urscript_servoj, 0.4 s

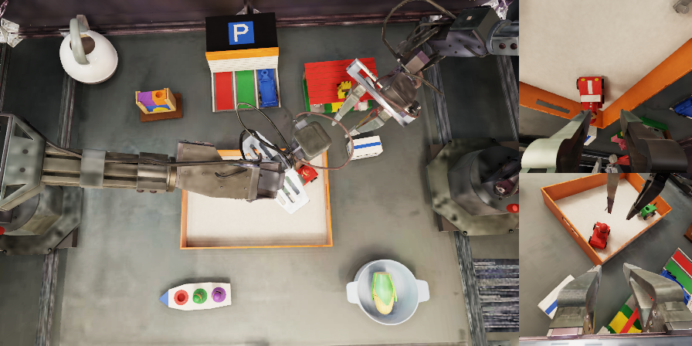R joints -57 2 47 63 66 -157, 118 -181 103, -49 66 -57, 62 72 30, 30. L joints -3 27 -3 23 48 -48, 40 -67 78, 26 -37 -89, 83 55 2, 33. Camera -108 -17 725, 22 1 -98, -4 -100 -2
servoj([-0.9887, 0.0377, 0.8261, 1.1052, 1.1506, -2.7324]) # right
rq_move(133) # right
servoj([-0.0485, 0.4704, -0.0543, 0.4094, 0.8382, -0.8321]) # left
rq_move(121) # left

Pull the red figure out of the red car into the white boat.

servoj([-1.0017, 0.0445, 0.8272, 1.0976, 1.1588, -2.7325]) # right
rq_move(132) # right
servoj([-0.0678, 0.4946, -0.1041, 0.4396, 0.8545, -0.8705]) # left
rq_move(120) # left
